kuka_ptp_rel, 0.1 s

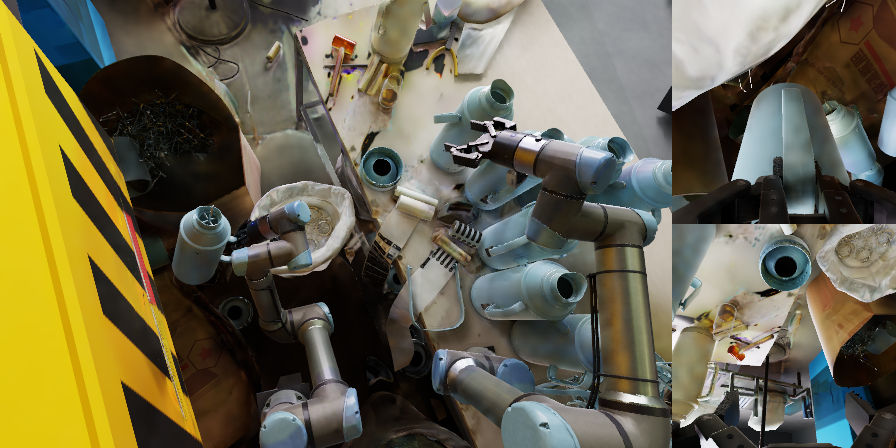R joints 72 -97 98 -128 -57 -36, 612 -218 1015, 65 37 -67, -49 87 0, 87. L joints -87 -234 112 -147 140 -60, 557 407 542, -3 77 -64, -89 27 37, 22. Camera 267 214 1782, 23 -13 -96, -19 -98 9

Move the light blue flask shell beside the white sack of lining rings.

L: PTP_REL {A1 -4.27, A2 -0.61, A3 4.60, A4 3.11, A5 2.13, A6 -2.96}
L: GRIP(0.2)
